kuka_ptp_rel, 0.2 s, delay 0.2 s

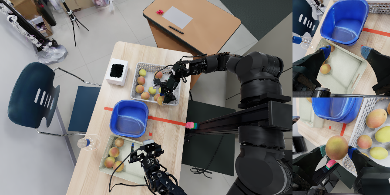R joints 9 39 -22 100 70 -5 -65, 265 -85 145, 22 59 -78, 26 -80 -54, 50. L joints -37 -62 62 87 -30 -28 3, 335 154 163, 48 -58 -65, -87 -39 -29, 77. Camera 314 132 850, 6 -29 -95, -98 -20 0

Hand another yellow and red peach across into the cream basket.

R: PTP_REL {A1 1.18, A2 -4.99, A3 -1.24, A4 -1.48, A5 -1.01, A6 1.74, A7 3.56}
R: GRIP(17.8)
L: PTP_REL {A1 2.10, A2 1.20, A3 0.10, A4 3.22, A5 -1.73, A6 0.58, A7 -3.86}
L: GRIP(78.4)
